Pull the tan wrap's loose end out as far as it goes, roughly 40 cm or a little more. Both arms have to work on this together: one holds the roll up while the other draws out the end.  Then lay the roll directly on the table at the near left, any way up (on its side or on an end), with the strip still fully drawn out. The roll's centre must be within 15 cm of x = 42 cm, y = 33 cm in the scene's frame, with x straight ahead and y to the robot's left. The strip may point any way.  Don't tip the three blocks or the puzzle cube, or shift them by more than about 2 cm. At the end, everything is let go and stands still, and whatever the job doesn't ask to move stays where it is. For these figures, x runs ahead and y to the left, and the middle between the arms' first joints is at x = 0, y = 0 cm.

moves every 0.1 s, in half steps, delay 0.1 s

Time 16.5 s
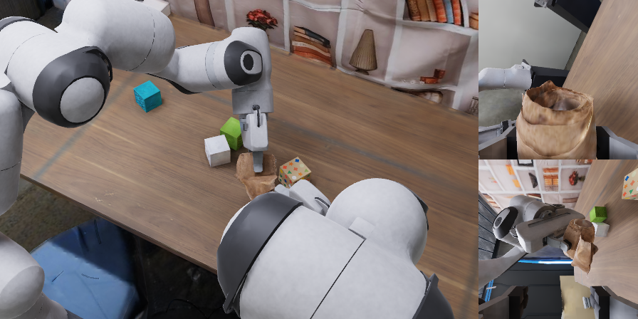C552 R520718396432507573506600496059e523612303 L511731423509565425491576565058e431632394

R471504536512504510500 L454480520494462496500
R469504537512502510495 L450480520494462496500
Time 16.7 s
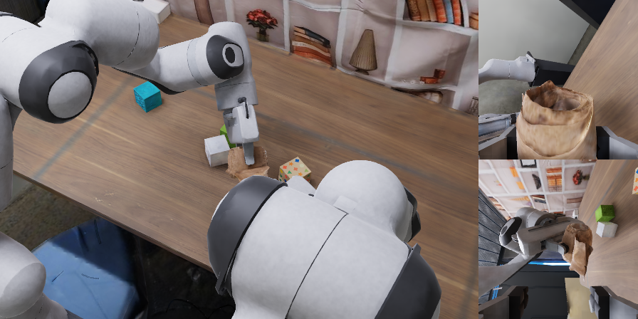C552 R517718399433502575502600499055e520613309 L506728426519563425483578561058e427629393

R471504536511502513500 L449482523494464496500
R476502532506502508500 L452482521496466495500
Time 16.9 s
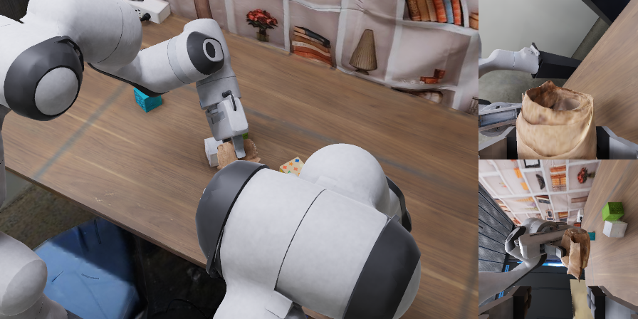C552 R514718403434496575497600503052e518614316 L500727428530561427476579556058e422626390

R481504525 L461484517496472497500
R486498522503500501500 L470488512496478497500
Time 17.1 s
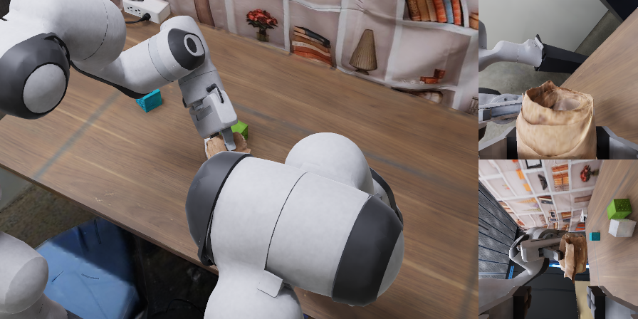C552 R511718406435493575495600505052e516615321 L495725430539559430470581551058e419623388

R494498514 L484494508498486496500
R492502511 L487496509499488498500
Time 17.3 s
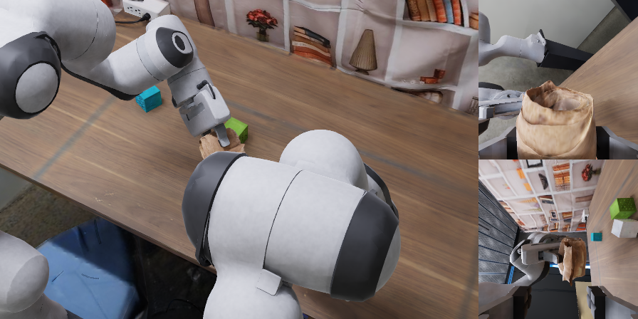C552 R510718408435491575494600506052e515616322 L492724432545558432467582548058e417622386

R492502511 L486494507499488498500
R491500513 L482492509499490498500
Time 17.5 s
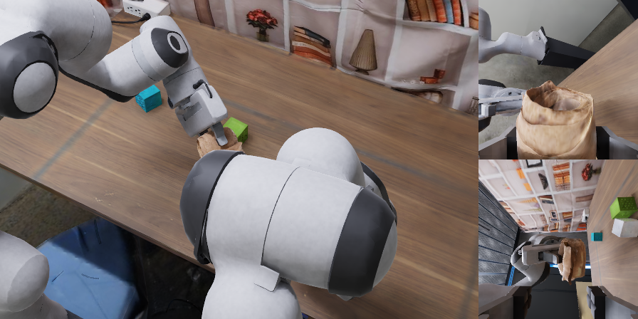C552 R509718409435491575494600506052e514616322 L491723433548557433466582546058e416621386

R494502510 L484494508501490497500
R495502509 L490496507501492497500
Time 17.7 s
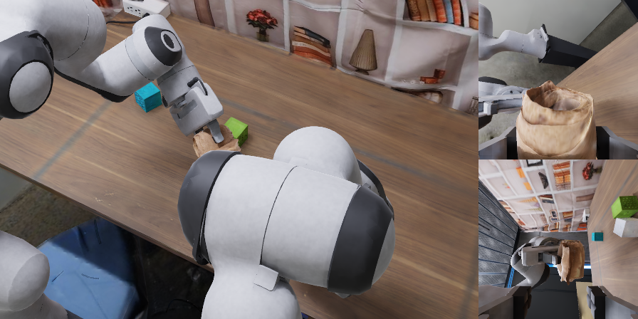C552 R508718409435491575494600506052e514616323 L489723433550557435465582545058e415620385

R495502509 L489496505499492498500
R494502510 L487494506499492498500
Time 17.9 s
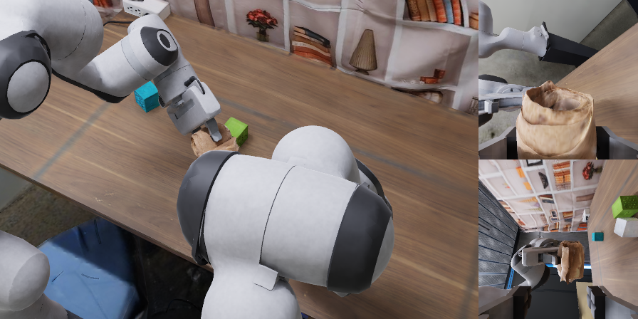C552 R508718410435491575494600506052e513616323 L488723434551557436464582544058e414620384

R494500510 L487494506499492498500
R496502506 L495496503
